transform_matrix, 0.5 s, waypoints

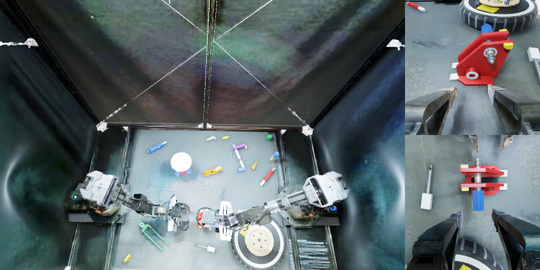R -96 -53 111, 1 40 -92, 100 -5 -1, 38. L -61 61 35, -4 -87 -48, -100 5 0, 42. Camera -213 27 1238, 44 -1 -90, 1 -100 2
right matrix: 0.053 0.999 0.011 -0.096 0.916 -0.053 0.397 -0.053 0.397 -0.011 -0.918 0.111; gripper: 0.038
left matrix: -0.028 -0.999 -0.044 -0.061 -0.483 0.052 -0.874 0.061 0.875 -0.004 -0.484 0.035; gripper: 0.042

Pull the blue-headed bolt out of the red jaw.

right matrix: 0.053 0.999 0.011 -0.096 0.916 -0.053 0.398 -0.053 0.398 -0.011 -0.917 0.111; gripper: 0.036
left matrix: -0.019 -0.999 -0.044 -0.061 -0.468 0.048 -0.882 0.059 0.883 0.004 -0.469 0.041
